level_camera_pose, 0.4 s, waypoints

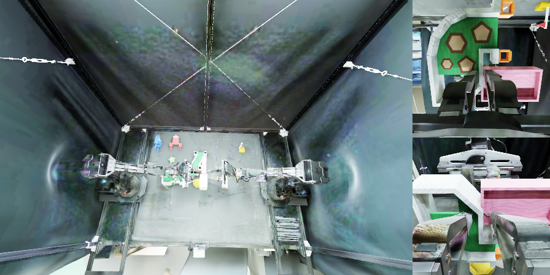R 32 1003 268, -98 19 2, 2 0 100, 20. L -6 1007 269, 98 22 -1, 2 0 100, 6. Camera 1226, 2 90 45, 100 -2 0
R508751317402519502502500600020 L498752317598522499502500600006

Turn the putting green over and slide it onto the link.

R507751317402519502502500600000 L498751317598521498502500600000
